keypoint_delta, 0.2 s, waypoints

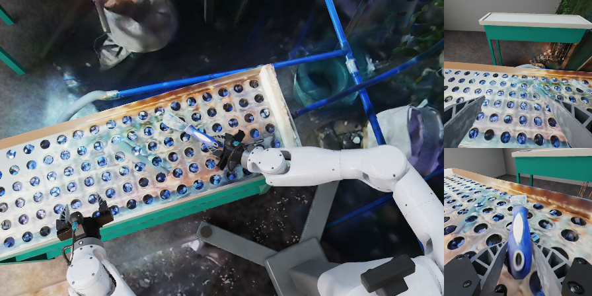R -37 1413 331, -76 48 43, 53 9 84, 30. L -370 1200 114, -31 57 76, 92 0 38, 83. Camera 1465, 0 98 21, 100 0 0

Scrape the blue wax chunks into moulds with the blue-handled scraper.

R509515511516497533485489483 L500500500500500500500500500
